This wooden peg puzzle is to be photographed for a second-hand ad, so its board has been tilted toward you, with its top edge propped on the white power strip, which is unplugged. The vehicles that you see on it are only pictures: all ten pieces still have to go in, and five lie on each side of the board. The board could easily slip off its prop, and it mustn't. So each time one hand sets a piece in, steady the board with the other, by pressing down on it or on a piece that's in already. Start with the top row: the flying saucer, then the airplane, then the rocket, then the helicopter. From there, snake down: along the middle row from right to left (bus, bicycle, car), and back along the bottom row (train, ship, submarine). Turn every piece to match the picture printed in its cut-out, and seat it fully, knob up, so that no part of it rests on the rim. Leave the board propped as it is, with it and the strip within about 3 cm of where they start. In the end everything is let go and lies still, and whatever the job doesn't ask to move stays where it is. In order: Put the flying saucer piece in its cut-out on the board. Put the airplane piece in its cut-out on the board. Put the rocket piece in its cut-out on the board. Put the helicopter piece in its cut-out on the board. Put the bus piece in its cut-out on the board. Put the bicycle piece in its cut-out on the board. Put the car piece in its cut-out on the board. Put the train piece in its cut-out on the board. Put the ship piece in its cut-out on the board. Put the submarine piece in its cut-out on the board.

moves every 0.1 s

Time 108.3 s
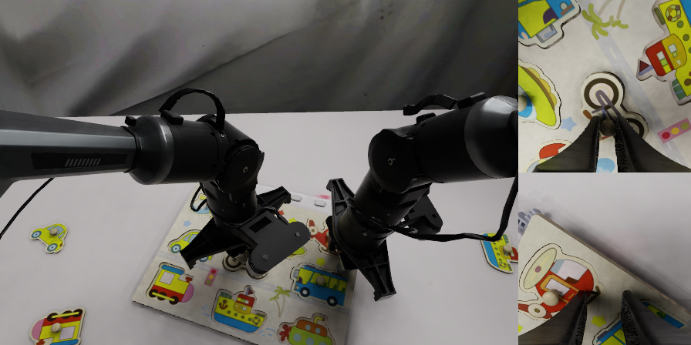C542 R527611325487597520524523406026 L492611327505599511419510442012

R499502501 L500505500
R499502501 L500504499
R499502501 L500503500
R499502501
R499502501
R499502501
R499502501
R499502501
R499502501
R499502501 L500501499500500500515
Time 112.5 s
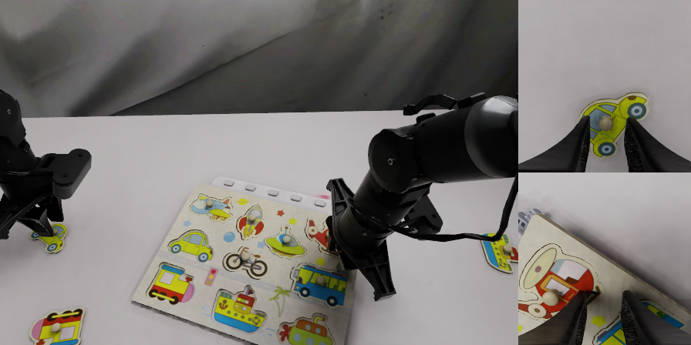C542 R527611325487597520524523406026 L411613344501600498492498400026

R499502501 L497506501
R499502501 L497506500
R499502501 L497507499
R499502501 L497505500
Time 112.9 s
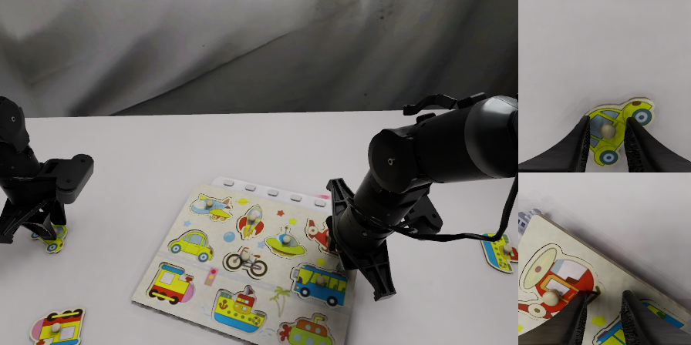C542 R527611325487597520524523406026 L411616344501600498492498400026

R499502501 L497503500
R499502501 L497500500
R499502501 L497498499
R499502501 L497498499
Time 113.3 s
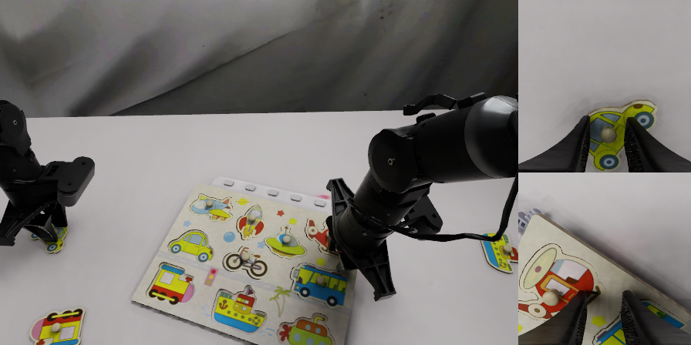C542 R527611325487597520524523406026 L411617344501600498493498400026

R499502501 L497498499
R499502501 L498497500
R499502501 L499497500
R499502501 L500498500
R499502501 L500498501
R499502501 L500498501
R499502501 L500498501
R499502501 L500498501
R499502501 L500498501
R499502501 L500498501
R499502501
R499502501
R499502501
R499502501
R499502501
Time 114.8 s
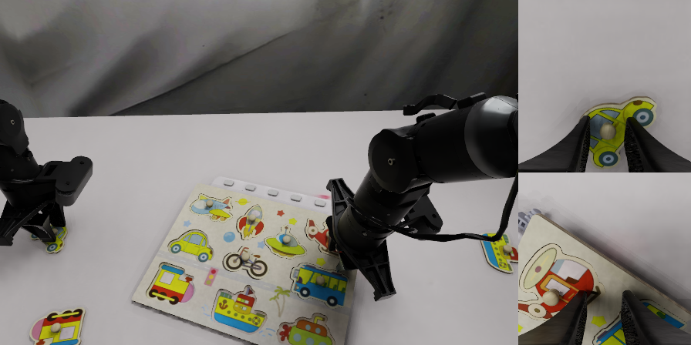C542 R527611325487597520524523406026 L410617344501600498493498400026

R499502501 L500500500500500500474
R499502501 L500500500500500500474
R499502501 L500500500500500500488
R499502501 L500500500500500500490
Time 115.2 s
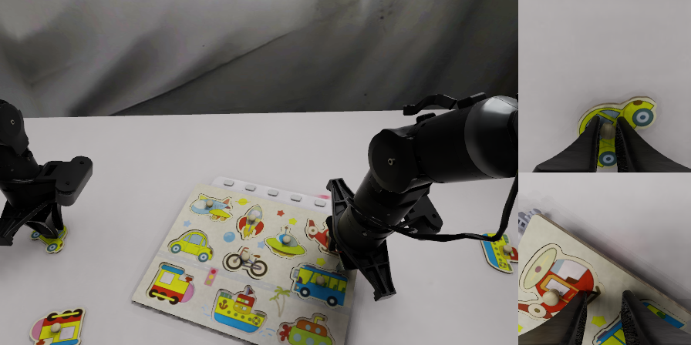C542 R527611325487597520524523406026 L410617344501600498493498400011

R499502501 L500500500500500500490
R499502501 L500500500500500500490
R499502501 L502493500500499500490
R499502501 L503485500501498500490
R499502501 L515479498502496499490
R499502501 L526475497502495498490
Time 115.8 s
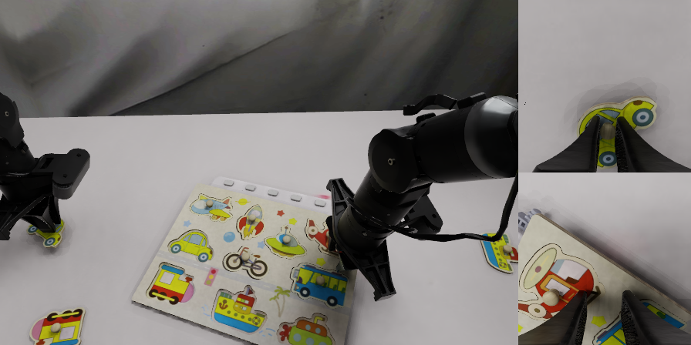C542 R527611325487597520524523406026 L412612344500600501495501400011

R499502501 L538481495502495498490
R499502501 L545488493501495498490
R499502501 L546494492500494497490
R499502501 L547498490499494497490
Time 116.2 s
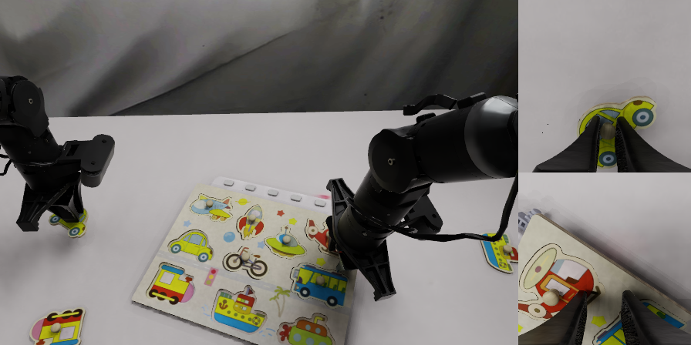C542 R527611325487597520524523406026 L424607344501600504499504400011

R499502501 L547498490499494497490
R499502501 L546498490500494497490
R499502501 L547498490500494497490
R499502501 L547498491500494497490
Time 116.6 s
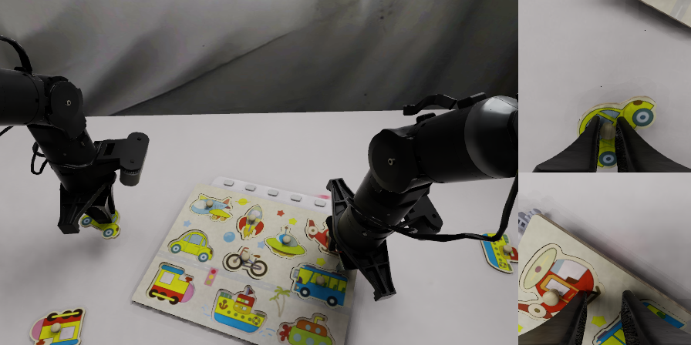C542 R527611325487597520524523406026 L438606342502600505504505400011

R499502501 L546498492501494497490
R499502501 L547497493501494497490
R499502501 L547496495502494497490
R499502501 L546496495501494497490
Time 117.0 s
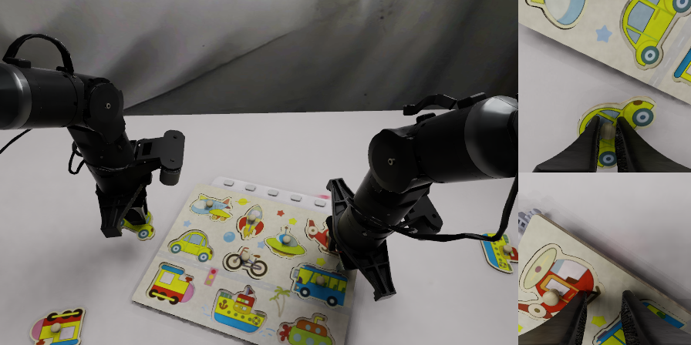C542 R527611325487597520524523406026 L453604340504600508509508401011

R499502501 L544500494501494497490
R499502501 L539503494500494497490
R499502501 L534506493499495498490
R499502501 L525506495499496499490
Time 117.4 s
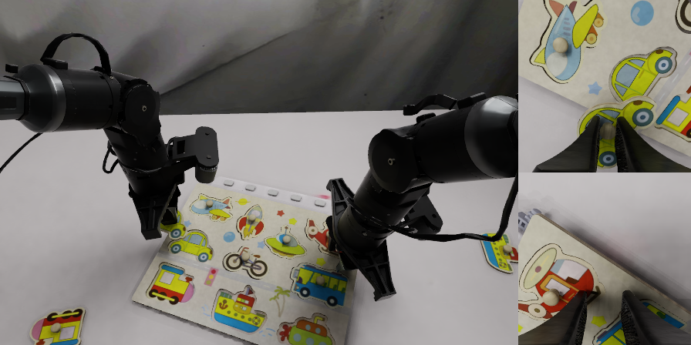C542 R527611325487597520524523406026 L464603339506599511514510401011

R499502501 L520508495499496499490
R499502501 L516510495499497499490
R499502501 L514512495500497499490
R499502501 L513511497
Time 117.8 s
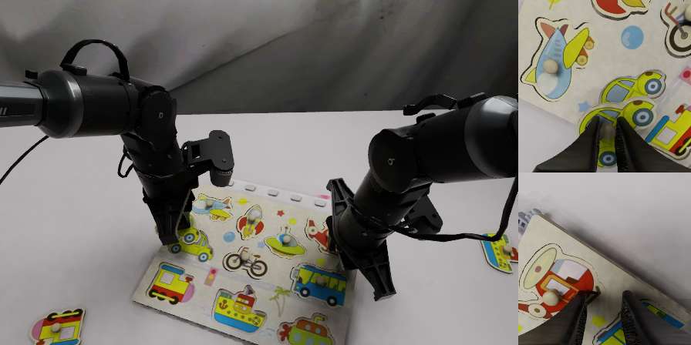C542 R527611325487597520524523406026 L469604338506599511517510402011

R499502501 L512511497
R500502501 L509513496
R499502501 L507515495
R499502501 L506515495
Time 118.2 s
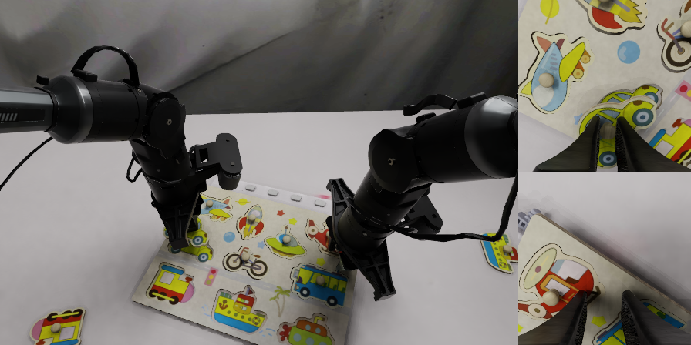C542 R527611325487597520524523406026 L471606337507599512518510402011

R499502501 L504514495
R499502501 L503512496
R499502501 L502510497
R499502501 L502509497
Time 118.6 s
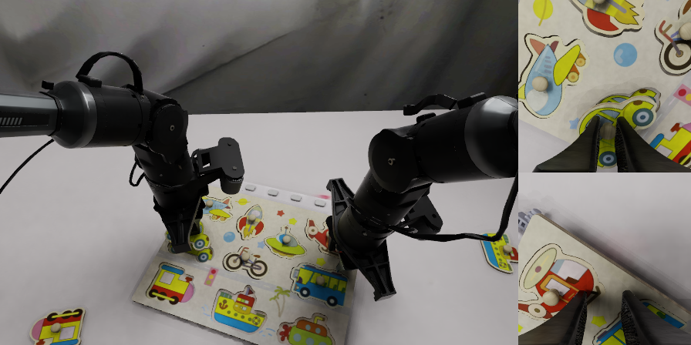C542 R527611325487597520524523406026 L472607337507599512518510402011

R499502501 L501508497
R499502501 L501507498
R499502501 L501504499
R499502501
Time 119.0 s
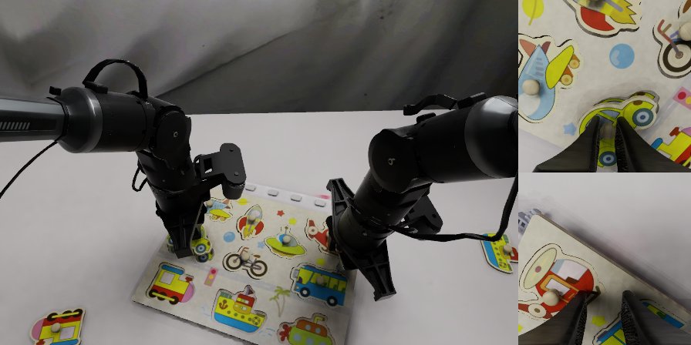C542 R527611325487597520524523406026 L472609336506599511518510402011

R499502501
R499502501
R499502501
R499502501 L501502498
R499502501 L502505496499499499490
R499502501 L501504497
R499502501 L501503498
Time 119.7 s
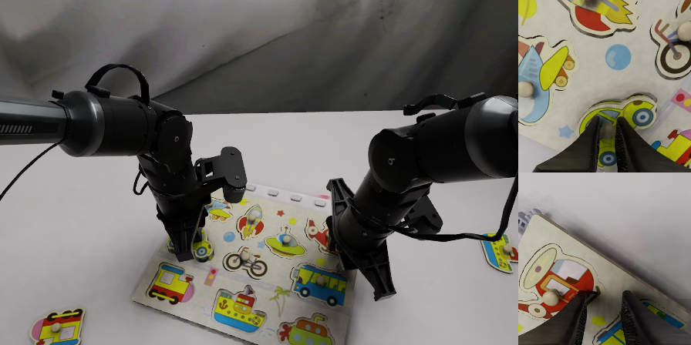C542 R527611325487597520524523406026 L472610335506599511518509402011

R499502501 L501502499
R499502501 L501502499
R499502501 L501502498
R499502501 L501502499
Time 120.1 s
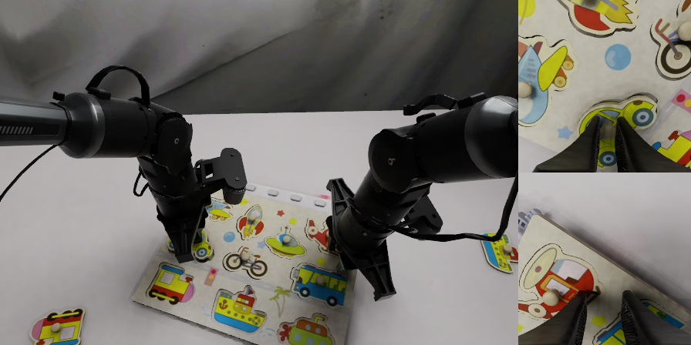C542 R527611325487597520524523406026 L472610335506599511518510402011

R499502501 L501501499
R499502501 L501501499
R499502501
R499502501 L501501499
R499502501 L501501499
R499502501 L501501499
R500502501 L501501499
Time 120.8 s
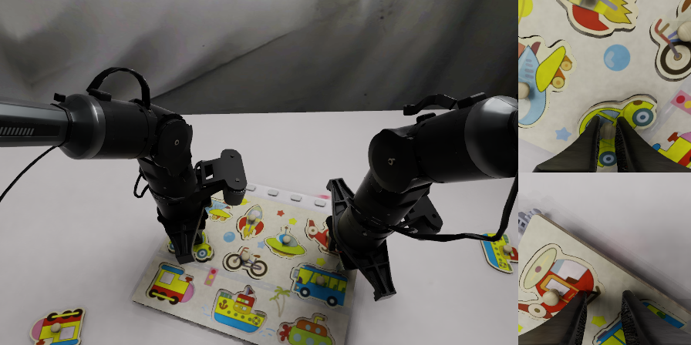C542 R527611325487597520524523406026 L472611335507599511518509402011

R499502501 L501502499
R499502501 L501502499
R499502501 L501504499
R499502501 L501505499
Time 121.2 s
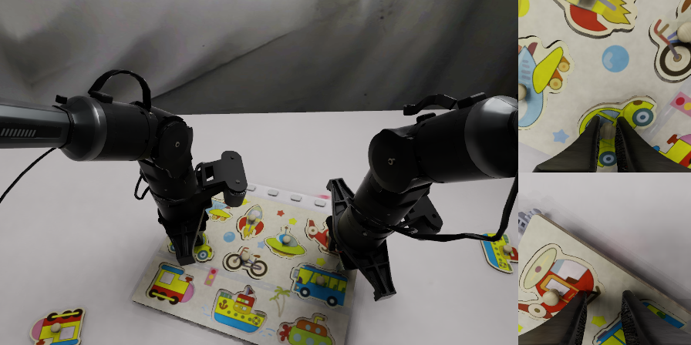C542 R527611325487597520524523406026 L472612335507599510519509402011

R499502501 L500504500
R499502501 L500502500
R499502501
R499502501
R499502501
R499502501
R499502501
R499502501
R499502501 L500501500500501500516
R499502501 L500501500500501501516
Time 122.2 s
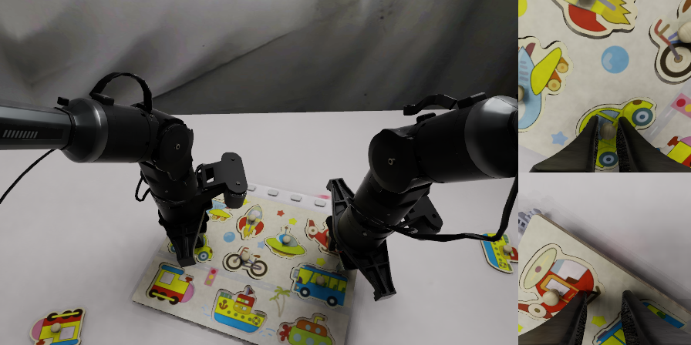C542 R527611325487597520524523406026 L472612335507599510519509402019

R499502501 L499493498500503501512
R499502501 L497483496500504501500
R499502501 L487475488499509503500
R499502501 L477467481498514504500
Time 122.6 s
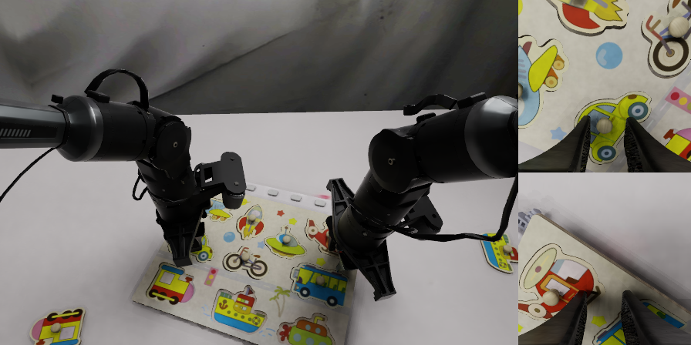C542 R527611325487597520524523406026 L471610333507599510514509401025

R499502501 L467474476498514504500
R499502501 L461484474498513504500
R499502501 L458492474498511503500
R499502501 L470494482499508502500
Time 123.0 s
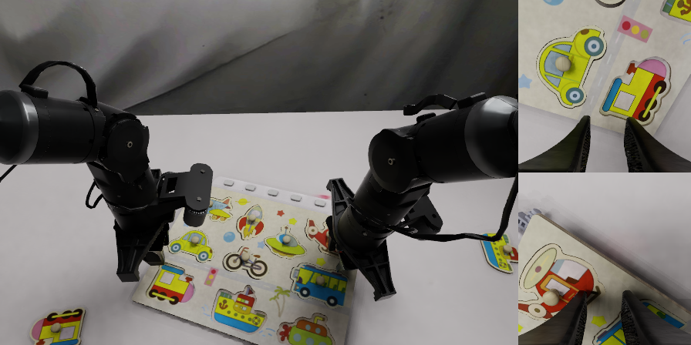C542 R527611325487597520524523406026 L460606324503600505500505400025

R499502501 L472494484500508501500
R499502501 L470494484501509501500
R499502501 L465495479500511501500
R499502501 L472495485500508501500
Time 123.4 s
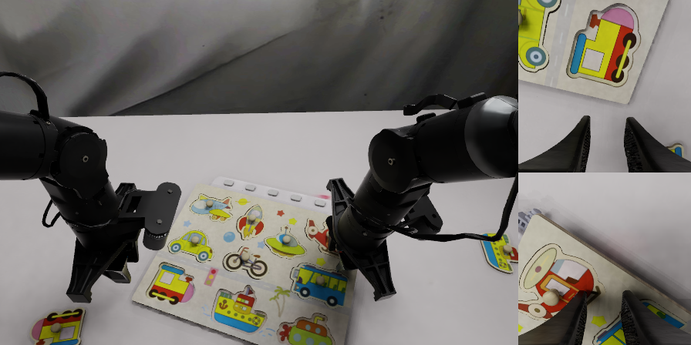C542 R527611325487597520524523406026 L450606317502600503490503400025

R499502501 L472496485501508501500
R499502501 L470496483501509501500
R499502501 L465497479500511501500
R499502501 L472496485500509501500
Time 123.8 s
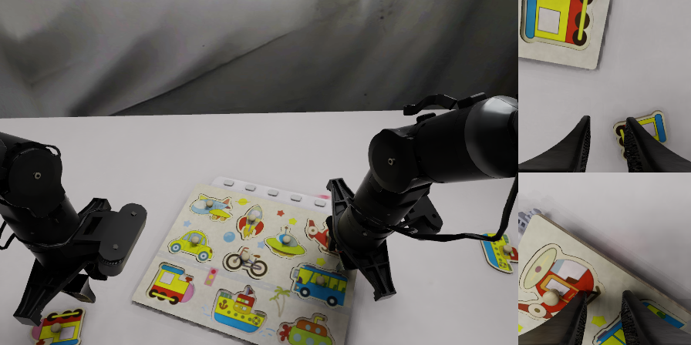C542 R527611325487597520524523406026 L441607311502600501482501402025

R499502501 L472499484500509501500
R499502501 L471501484500510501500
R499502501 L470502483500511501500
R499502501 L476507487500511502500
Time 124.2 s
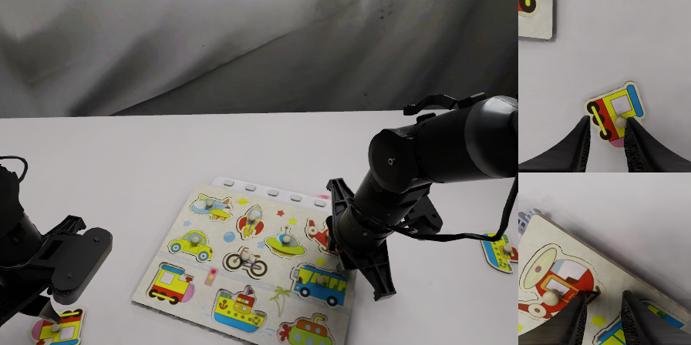C542 R527611325487597520524523406026 L432608304501600498473499404025

R499502501 L483510492500510502500
R499502501 L488511496500509502500
R499502501 L492510499501507501500
R499502501 L494510499500504501500
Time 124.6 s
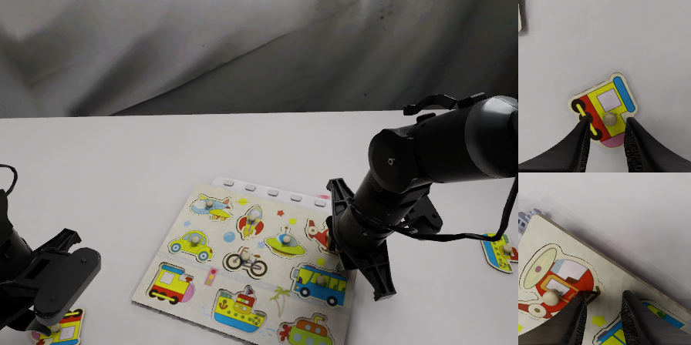C542 R527611325487597520524523406026 L430612303501600499466499406025

R499502501 L495510500
R499502501 L496509500
R499502501 L496509500
R499502501 L496508499
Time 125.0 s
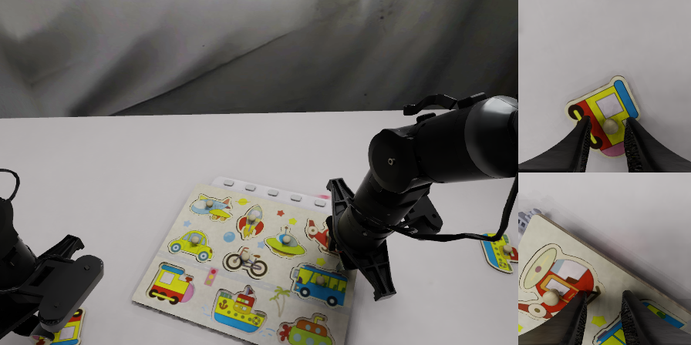C542 R527611325487597520524523406026 L429615303501600499466499406025

R499502501 L496507499
R499502501 L496504499
R499502501 L496501499
R499502501 L496500499
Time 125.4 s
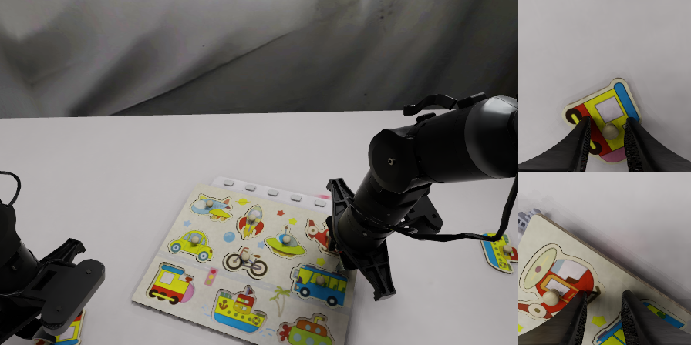C542 R527611325487597520524523406026 L429617303501600499466500406025

R499502501 L496500499
R499502501 L497500499
R499502501
R499502501
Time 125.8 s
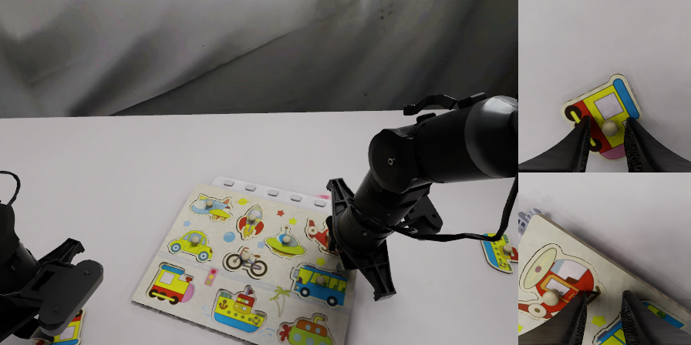C542 R527611325487597520524523406026 L428617303500600499465500406025

R499502501
R499502501
R499502501 L500500500500500500475
R499502501 L500500500500500500475
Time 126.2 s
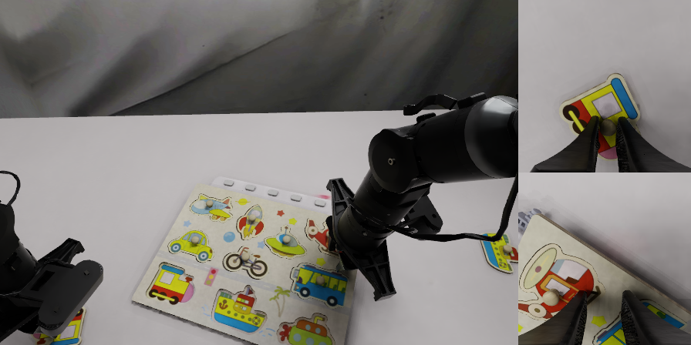C542 R527611325487597520524523406026 L428617303500600499465500407012

R499502501 L500500500500500500488
R499502501 L500500500500500500490
R499502501 L500500500500500500490
R499502501 L500500500500500500490
R499502501 L500498500500497500490
R499502501 L500496500500494500490
R499502501 L501492500501486500490
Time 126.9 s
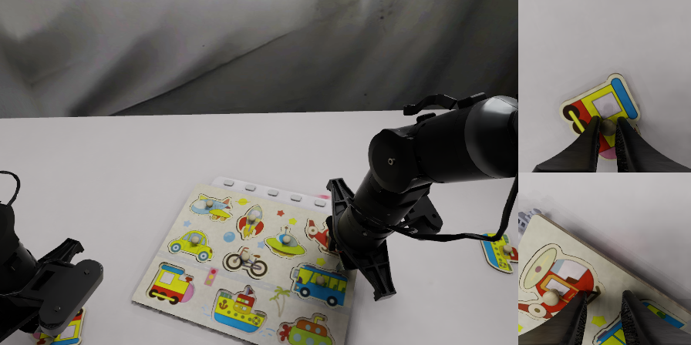C542 R527611325487597520524523406026 L428617303500600499467499406011

R499502501 L501489500502479500490
R499502501 L503484502502474499490
R499502501 L504482504503473499490
R499502501 L508481505503473499490
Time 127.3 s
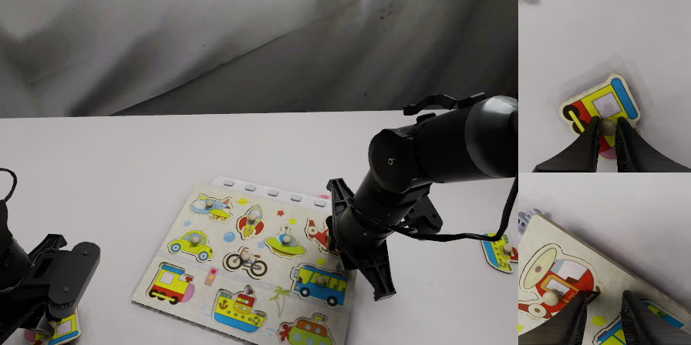C542 R527611325487597520524523406026 L428614302500600500493500400011

R499502501 L511481508503473498490
R499502501 L513482509503473498490
R499502501 L514484510503473498490
R499502501 L517487511504473497490
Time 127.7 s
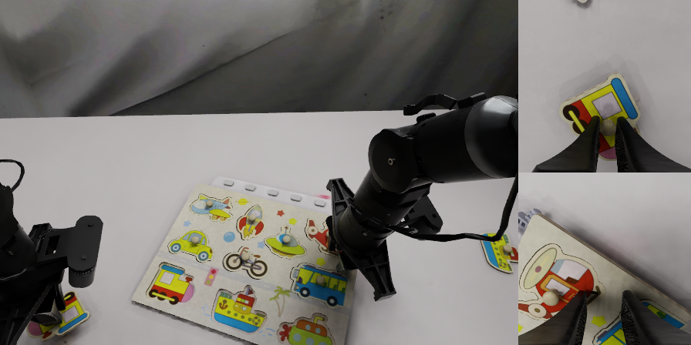C542 R527611325487597520524523406026 L431610304500600502522502402011

R499502501 L518488511504473497490
R499502501 L519490511503472497490
R499502501 L519491511503472497490
R499502501 L519493511502472497490
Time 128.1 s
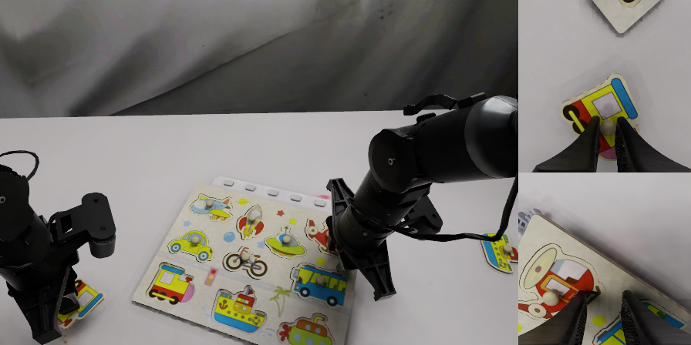C542 R527611325487597520524523406026 L436608307501600506549505413011

R499502501 L519494510502472497490
R499502501 L518495510502473497490
R499502501 L518495510502473496490
R499502501 L518495511502473496490
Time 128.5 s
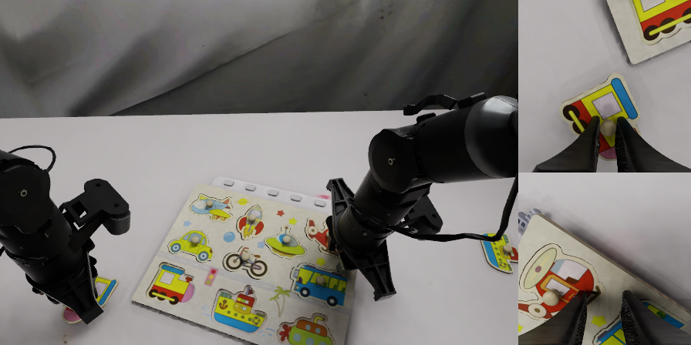C542 R527611325487597520524523406026 L440607310501600507572504431011

R499502501 L519494511502473496490
R499502501 L520494511502473496490
R499502501 L520495511502473496490
R499502501 L519495511502473496490
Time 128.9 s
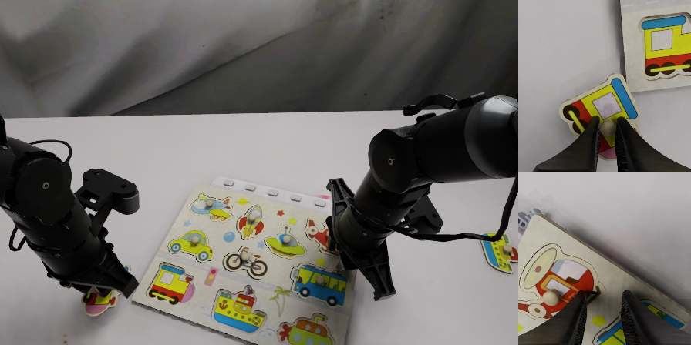C542 R527611325487597520524523406026 L445607313502600509589502455011

R500502501 L519495511502473496490
R499502501 L519495511502473496490
R499502501 L519495511502473496490
R499502501 L518495511502473496490
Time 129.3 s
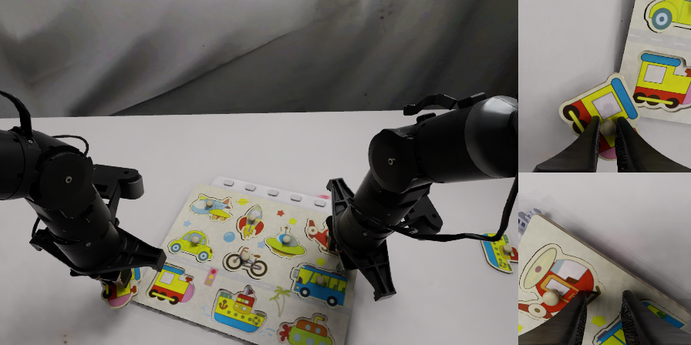C542 R527611325487597520524523406026 L450606315502599511599500483011

R500502501 L518494511503473496490
R499502501 L518495511503474495490
R499502501 L519495511502474495490
R499502501 L520496511502474495490
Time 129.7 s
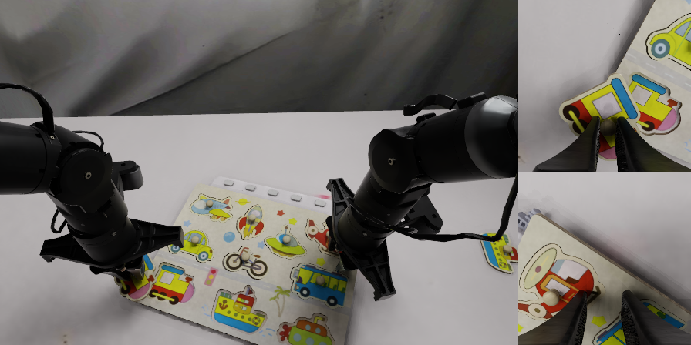C542 R527611325487597520524523406026 L455606318502599513599496512011

R499502501 L520496511502474495490
R499502501 L520498510503474495490
R499502501 L519499509503474495490
R499502501 L518502507503474494490
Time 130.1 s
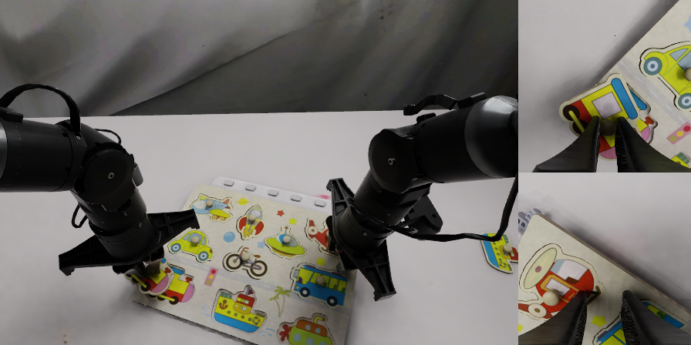C542 R527611325487597520524523406026 L459607319501599514592493540011

R499502501 L517503507503475494490
R500502501 L514501506503482495490
R499502501 L511500505503484495490
R499502501 L510500505503485495490
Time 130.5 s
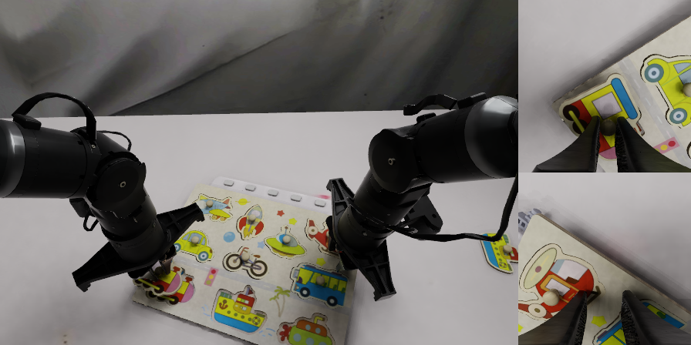C542 R527611325487597520524523406026 L462609319502599515580490558011

R499502501 L510502504503489496490
R499502501 L509504501503494497490
R499502501 L509505499502498498490
R499502501 L507504499
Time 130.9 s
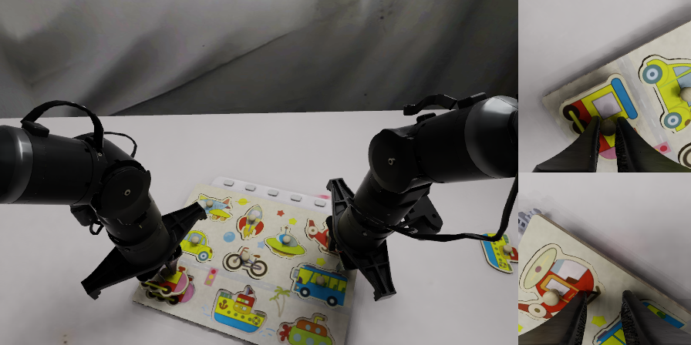C542 R527611325487597520524523406026 L463610319503599517576487564011

R499502501 L506502500
R499502501 L504500501
R499502501 L504499501
R499502501 L504499501
R499502501 L504499502
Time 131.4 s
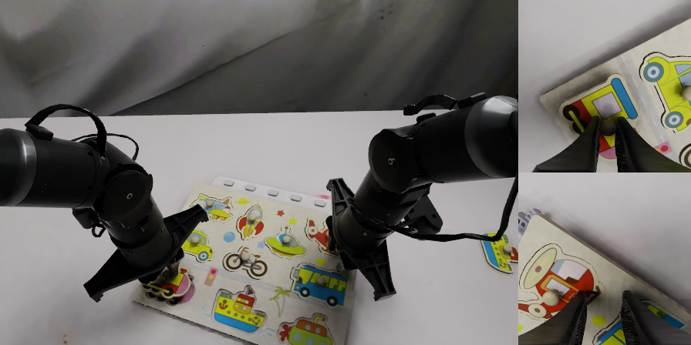C542 R527611325487597520524523406026 L464611319503599517576487564011

R499502501 L504499502
R499502501 L502499501
R499502501
R499502501
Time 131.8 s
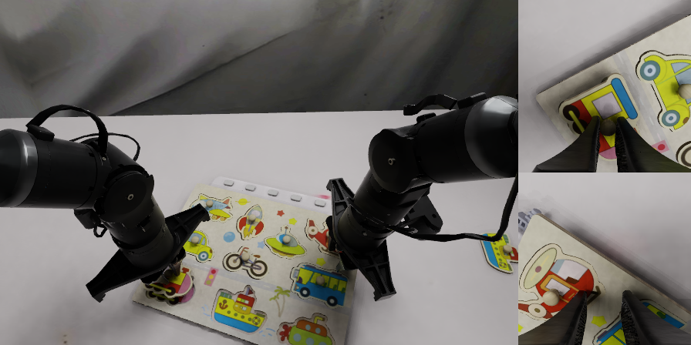C542 R527611325487597520524523406026 L464611319503598518575486564011

R499502501
R499502501 L501501498
R499502501 L502504496
R499502501 L502504496
R499502501 L500503497
R500502501 L499503498
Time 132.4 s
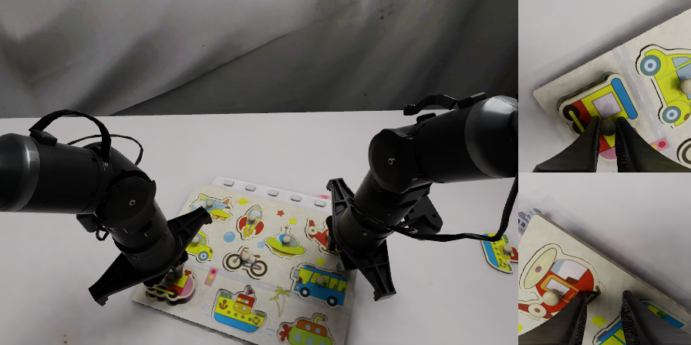C542 R527611325487597520524523406026 L465612319504598518575485564011

R499502501 L499503499
R499502501 L499503499
R499502501 L499503499
R499502501 L499502499
